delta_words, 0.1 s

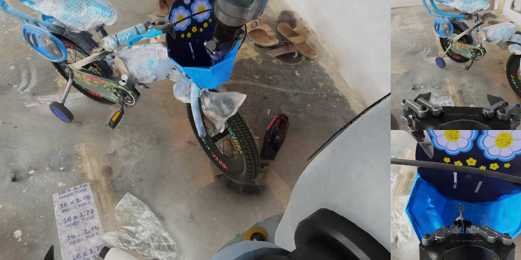R 50 596 581, -13 98 14, 75 0 66, 4. L -313 598 127, -14 58 80, 99 3 16, 104. Camera 1166, 0 84 54, 100 0 0

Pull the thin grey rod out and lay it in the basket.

R left 1 down 1 away 1 tipaway 0 close 4
